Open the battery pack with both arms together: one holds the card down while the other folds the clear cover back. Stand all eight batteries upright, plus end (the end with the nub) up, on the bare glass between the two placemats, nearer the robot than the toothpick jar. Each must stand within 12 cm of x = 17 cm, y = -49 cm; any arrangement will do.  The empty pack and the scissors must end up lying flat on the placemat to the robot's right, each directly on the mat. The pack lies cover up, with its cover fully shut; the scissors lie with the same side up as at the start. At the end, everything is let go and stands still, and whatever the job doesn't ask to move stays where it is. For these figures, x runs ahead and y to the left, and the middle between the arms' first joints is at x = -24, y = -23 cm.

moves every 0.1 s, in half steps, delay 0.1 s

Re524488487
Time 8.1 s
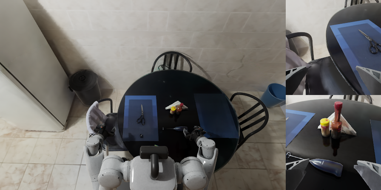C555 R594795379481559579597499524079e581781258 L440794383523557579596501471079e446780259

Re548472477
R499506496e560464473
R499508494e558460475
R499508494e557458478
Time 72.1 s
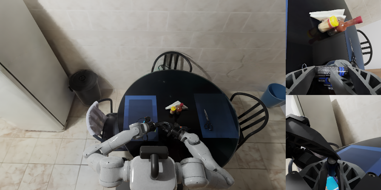C555 R539797389417502556554527579013e618766284 L542798389575550542560421487052e425769320

R500500500500500500505 L500498500500500500509
hold
R518502488499500496500 L476498495502500508500
R536504478499500494500 L455498491503500516500
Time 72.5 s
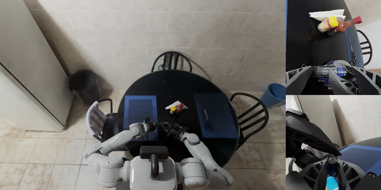C555 R540797389417502556554527579013e619765284 L541798388575551542561422487063e425769320

R551514471495500485500 L453514502508500527500
R558520467493500477500 L462532512508500535500
R560520465495500475500 L468538513508502535500
R560522465495500475500 L466540515508502535500
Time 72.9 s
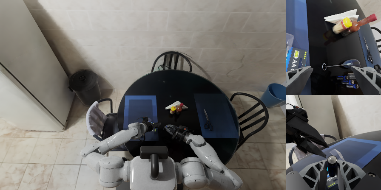C555 R550800383418514556557523579013e626755281 L532802389563563545576437484063e422766322

R558522463492500473500 L465542516508500537500
R558522463492500473500 L466540515508500537500e521508514
R557522461493498475500e526422496 L468542513508500537500e525512513
R557524461493498475500e521418504 L466544513508500535500
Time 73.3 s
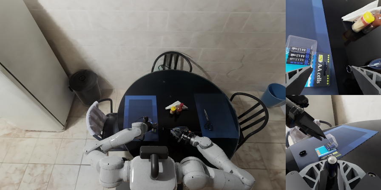C555 R562804377423531555561515578013e633739279 L525811393543575550590461481063e426766326

R557524461492500473500 L466544513506502536500
R554528458492498473500 L465542516506500538500
R530522469493498485500 L482524510505500522500
R523526483496502489500 L485522507504502518500
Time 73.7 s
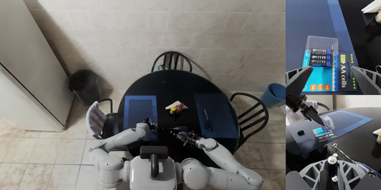C555 R573808370429546553562507578013e635728277 L518819396524581553597484480063e430767329

R520532488497500484500 L476526511505500523500
R519532486495502487500 L477528509505500523500
R510516492499502494500 L489516504503500514500
R503516497499500496500 L496506501
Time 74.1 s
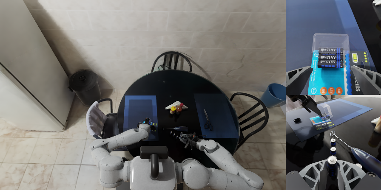C555 R578814368434554552563503577013e635728275 L514823397513582556598499480063e433768330

R500522500499500494500
R500522500
R500516500499498496500
R502514500
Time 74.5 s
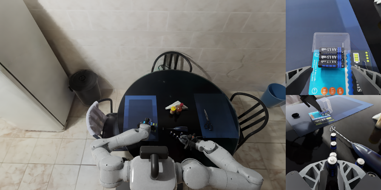C555 R578818367436556552564501577013e636727278 L514823398512582556598500480063e433768331

R500510502499500496500
R500512502
R498508502
R500510500499500496500e501496512
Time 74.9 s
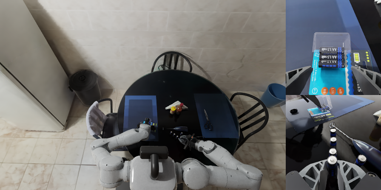C555 R578820367437558552563501577013e636726282 L514823398512582556598500480063e434768331

R500508500e501500506
hold
hold
hold
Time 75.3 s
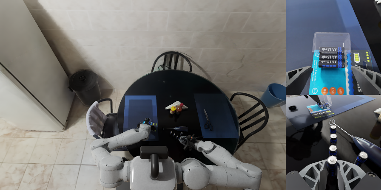C555 R578822367438559551564500577013e636725283 L514823398512582556598500480063e434768331

hold
R500508502 L503516512
R500518502 L503534524
R504518501 L502530520
R502506508 L501518512
